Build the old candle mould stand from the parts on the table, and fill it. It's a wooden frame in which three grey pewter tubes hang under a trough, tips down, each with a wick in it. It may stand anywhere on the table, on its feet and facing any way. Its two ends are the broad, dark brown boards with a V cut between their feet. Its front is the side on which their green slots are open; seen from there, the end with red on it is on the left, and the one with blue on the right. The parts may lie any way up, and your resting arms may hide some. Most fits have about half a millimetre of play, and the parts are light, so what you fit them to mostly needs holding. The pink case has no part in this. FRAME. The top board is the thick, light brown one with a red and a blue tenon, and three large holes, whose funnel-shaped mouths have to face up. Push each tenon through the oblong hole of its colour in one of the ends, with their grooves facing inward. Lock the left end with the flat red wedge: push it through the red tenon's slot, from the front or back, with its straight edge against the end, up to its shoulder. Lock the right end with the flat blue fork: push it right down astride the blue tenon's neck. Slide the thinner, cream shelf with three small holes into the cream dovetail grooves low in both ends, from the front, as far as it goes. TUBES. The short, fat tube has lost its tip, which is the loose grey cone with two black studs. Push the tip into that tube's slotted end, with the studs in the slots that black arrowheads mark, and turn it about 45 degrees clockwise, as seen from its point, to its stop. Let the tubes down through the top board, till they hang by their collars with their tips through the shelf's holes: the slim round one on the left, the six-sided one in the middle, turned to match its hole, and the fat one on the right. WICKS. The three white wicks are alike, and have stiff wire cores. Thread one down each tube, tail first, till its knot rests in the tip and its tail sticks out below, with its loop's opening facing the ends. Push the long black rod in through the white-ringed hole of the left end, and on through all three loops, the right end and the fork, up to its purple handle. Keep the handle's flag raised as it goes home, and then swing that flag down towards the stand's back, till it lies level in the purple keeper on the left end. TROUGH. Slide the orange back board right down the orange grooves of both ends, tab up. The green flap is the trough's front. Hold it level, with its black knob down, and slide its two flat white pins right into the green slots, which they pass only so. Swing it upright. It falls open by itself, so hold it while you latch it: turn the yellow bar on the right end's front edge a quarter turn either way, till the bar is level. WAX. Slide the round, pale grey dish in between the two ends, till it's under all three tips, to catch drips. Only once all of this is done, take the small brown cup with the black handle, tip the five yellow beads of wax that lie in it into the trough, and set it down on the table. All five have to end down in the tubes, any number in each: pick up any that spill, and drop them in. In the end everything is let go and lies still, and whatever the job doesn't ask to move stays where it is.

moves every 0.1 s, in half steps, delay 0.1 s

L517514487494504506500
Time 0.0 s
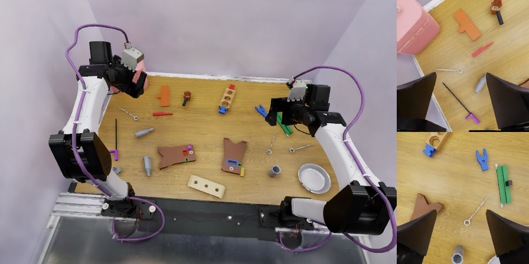C557 R577664375477564574597509522087 L434651402530565569583517448086

L532528476487510511500
L547544458479516520500
L556554444476522526500
L540548449478518524500
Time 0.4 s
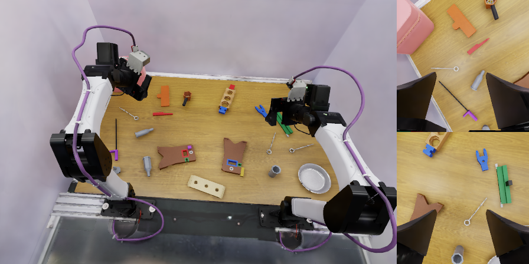C557 R577664375477564574597509522087 L439654399530571564580517443086

L536550445478518526500
L534544443478518528500
L530540450482518525500
L536544443480520528500
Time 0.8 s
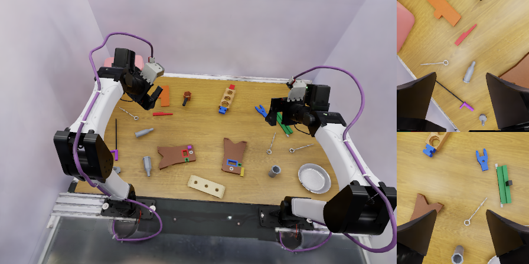C557 R577664375477564574597509522087 L447661392528580553572519434086

L534548441478520530500
L528544448480518528500
L534546445478520528500
L532552443474520530500
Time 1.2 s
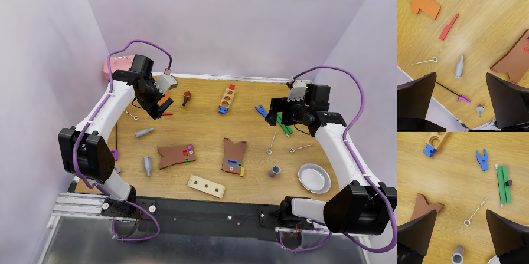C557 R577664375477564574597509522087 L454667384523588542563520425086

L526550450476518528500
L530556444474520530500
L530556442474518530500
L522546448478516528500
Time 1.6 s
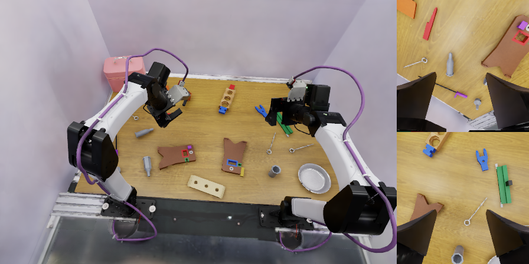C557 R577664375477564574597509522087 L461673377516594531552518417086

L530550444476518528500
L528552440474516530500
L522544446476512528500
L528548440474514530500
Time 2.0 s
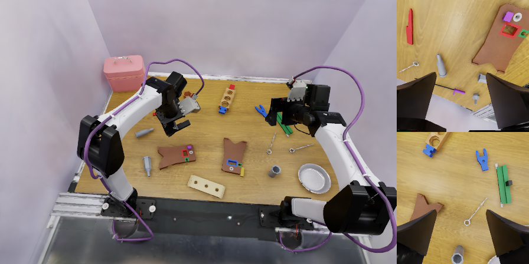C557 R577664375477564574597509522087 L468680370508598520540515410086

L528546440474514532500
L524536448480512528500
L528536446478514528500
L526528450480512528500
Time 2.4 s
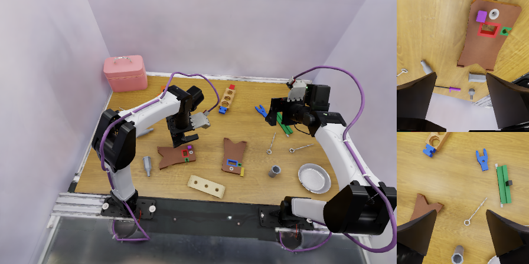C557 R577664375477564574597509522087 L474688362496600507529508405086

L525524454482512525500
L515528461486510521500
L502526470489506517500
L493524480493502513500
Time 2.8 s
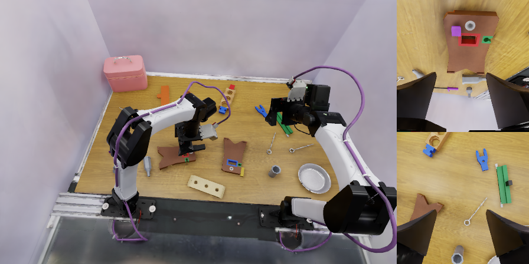C557 R577664375477564574597509522087 L479694356487599500520503402086

L489526483495500512500
L487528483495500512500
L491526485495500512500
L495524486497502508500
